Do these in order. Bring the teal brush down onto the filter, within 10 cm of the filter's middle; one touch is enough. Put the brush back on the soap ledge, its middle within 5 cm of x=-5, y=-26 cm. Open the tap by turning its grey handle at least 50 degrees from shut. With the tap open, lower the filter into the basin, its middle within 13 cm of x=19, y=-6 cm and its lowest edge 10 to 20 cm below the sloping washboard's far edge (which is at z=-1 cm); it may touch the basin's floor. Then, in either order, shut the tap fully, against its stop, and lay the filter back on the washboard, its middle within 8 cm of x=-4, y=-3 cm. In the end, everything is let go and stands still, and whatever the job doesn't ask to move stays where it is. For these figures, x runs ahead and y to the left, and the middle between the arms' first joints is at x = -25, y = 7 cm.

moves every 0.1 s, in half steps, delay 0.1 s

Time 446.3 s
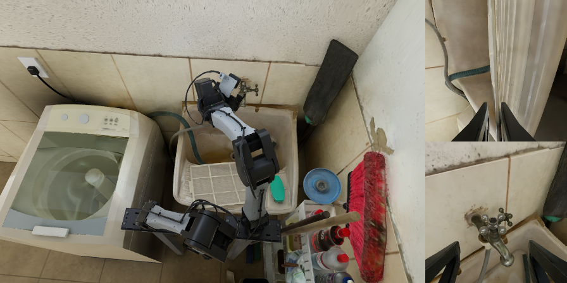C560 R529680418560531574578499438067 L492760328517539591496592461008

R537540560 L498508500
R527532558 L498510500
R519520557503494505500 L500510500
R509510547505494505500 L498510500
R508510544506494503500 L496508499
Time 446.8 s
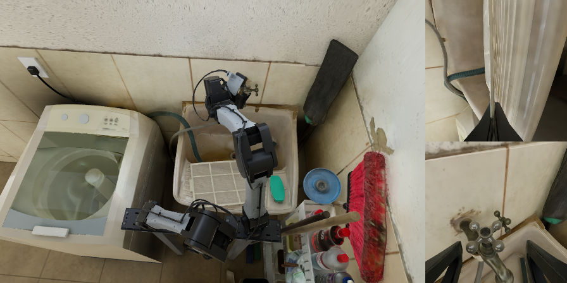C560 R536686425562532572576496436065 L493760328517539590497592461002

R506510542504496503500 L496508499
R508512540 L496508499
R511514539 L496508499
R511514537 L496508499
R509514536 L498506500
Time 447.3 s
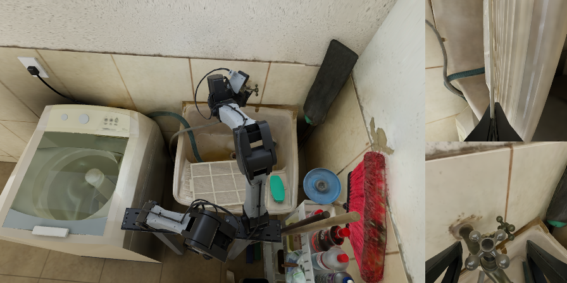C560 R538687428562531572577497436065 L492760328517539590497592461002

R509514536 L498504500
R506512532
R503510527
R501508525
R499508524
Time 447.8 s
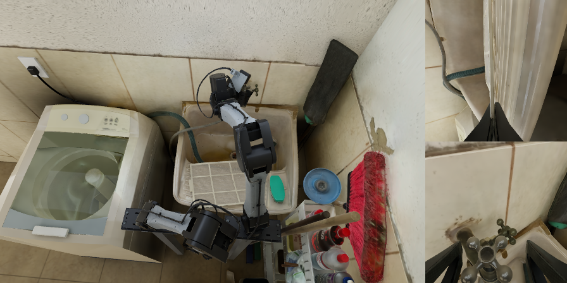C560 R540688430561531572577497436065 L492761328517539590497592461002

R500508518
R500506510
R499502504
hold
hold
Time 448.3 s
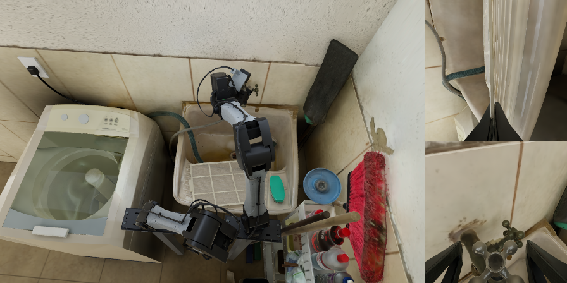C560 R539689433560532573578498437065 L492761328517540590497592460002

hold
hold
hold
R500500498500500500467
R500502498500500500467
R500502498500500500482
